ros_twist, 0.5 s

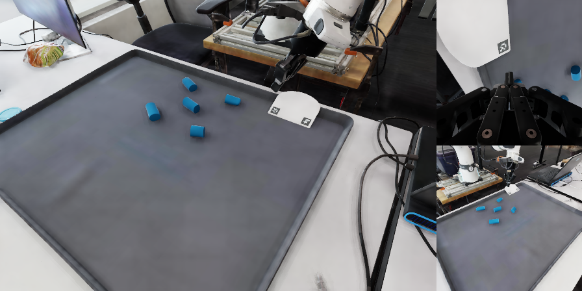R 341 145 78, 22 -40 -89, 96 -7 27, 0. Camera 892 379 474, -54 -44 -72, -57 82 -6

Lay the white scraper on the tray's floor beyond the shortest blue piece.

twist: {linear: {x: -0.080, y: 0.073, z: -0.004}, angular: {x: 0.04, y: -0.42, z: 0.12}}
gripper: {position: 0.026}
